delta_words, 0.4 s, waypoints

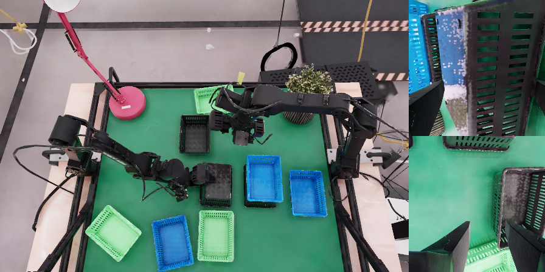R 51 901 404, -33 94 2, -94 -33 1, 30. L -29 1002 260, 81 58 -3, -58 81 1, 77. Camera 1049, -3 92 40, 100 3 0

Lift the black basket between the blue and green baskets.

R left 50 down 29 away 34 tipnear 1 tipright 6 open 2 L left 26 up 47 away 1 tipaway 0 open 1
